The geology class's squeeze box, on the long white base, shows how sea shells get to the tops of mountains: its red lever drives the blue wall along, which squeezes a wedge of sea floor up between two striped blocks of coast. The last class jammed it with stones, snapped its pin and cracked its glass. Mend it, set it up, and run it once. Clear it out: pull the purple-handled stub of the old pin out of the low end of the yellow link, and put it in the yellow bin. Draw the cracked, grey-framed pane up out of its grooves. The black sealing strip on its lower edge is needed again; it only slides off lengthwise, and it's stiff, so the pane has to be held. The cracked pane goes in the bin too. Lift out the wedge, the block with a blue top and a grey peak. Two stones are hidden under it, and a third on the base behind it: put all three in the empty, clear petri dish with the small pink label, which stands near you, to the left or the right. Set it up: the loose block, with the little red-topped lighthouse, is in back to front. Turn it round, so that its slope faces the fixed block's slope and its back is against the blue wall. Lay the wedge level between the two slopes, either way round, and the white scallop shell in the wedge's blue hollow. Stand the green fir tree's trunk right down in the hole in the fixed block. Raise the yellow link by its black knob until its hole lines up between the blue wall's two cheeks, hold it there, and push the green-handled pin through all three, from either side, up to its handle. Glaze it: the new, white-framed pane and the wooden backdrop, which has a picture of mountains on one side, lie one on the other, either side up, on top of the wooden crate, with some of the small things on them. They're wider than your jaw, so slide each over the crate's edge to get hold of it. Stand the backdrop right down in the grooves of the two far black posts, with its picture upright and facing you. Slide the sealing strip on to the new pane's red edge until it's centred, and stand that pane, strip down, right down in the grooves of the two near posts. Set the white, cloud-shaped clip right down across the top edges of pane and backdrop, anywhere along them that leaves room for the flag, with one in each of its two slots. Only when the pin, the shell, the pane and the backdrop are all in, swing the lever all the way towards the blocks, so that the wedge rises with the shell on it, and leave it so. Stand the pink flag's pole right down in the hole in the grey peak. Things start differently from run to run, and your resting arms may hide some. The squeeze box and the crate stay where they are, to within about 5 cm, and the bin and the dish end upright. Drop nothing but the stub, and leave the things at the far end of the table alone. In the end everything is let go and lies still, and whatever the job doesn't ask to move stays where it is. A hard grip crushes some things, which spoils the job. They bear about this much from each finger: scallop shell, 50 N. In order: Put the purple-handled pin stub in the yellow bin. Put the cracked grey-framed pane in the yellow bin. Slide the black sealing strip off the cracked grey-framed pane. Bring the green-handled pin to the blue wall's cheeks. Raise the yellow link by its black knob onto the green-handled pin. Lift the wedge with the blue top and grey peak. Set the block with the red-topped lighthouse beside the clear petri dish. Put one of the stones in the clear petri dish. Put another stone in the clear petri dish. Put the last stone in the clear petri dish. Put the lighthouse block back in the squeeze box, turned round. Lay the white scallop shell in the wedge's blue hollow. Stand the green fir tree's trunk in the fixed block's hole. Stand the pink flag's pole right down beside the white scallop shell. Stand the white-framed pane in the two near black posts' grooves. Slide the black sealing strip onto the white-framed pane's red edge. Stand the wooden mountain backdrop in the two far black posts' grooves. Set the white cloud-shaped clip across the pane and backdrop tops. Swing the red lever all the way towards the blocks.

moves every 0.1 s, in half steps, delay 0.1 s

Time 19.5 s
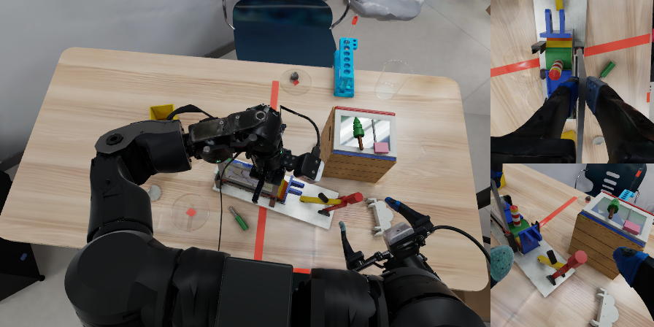C567 R558663291462526589589484543093e569623200 L518670309520598493465501406006e455622301

L511452476496500471495
L510454478498500463495
Re512492502 L501458485500500464495
Re512492502 L495460490502500465495
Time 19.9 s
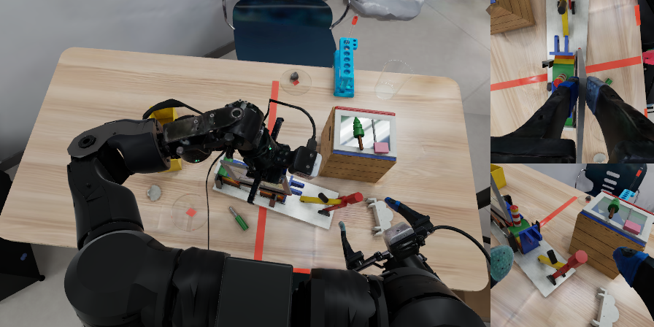C567 R558663292463526589589484542093e570622200 L521660306541591493467508406006e447620298

L492460497505500463495
L492460497505500463495
R498490510503494499460 L492460497505500463495
R495482519506490500460 L492460497505500463495e450486461
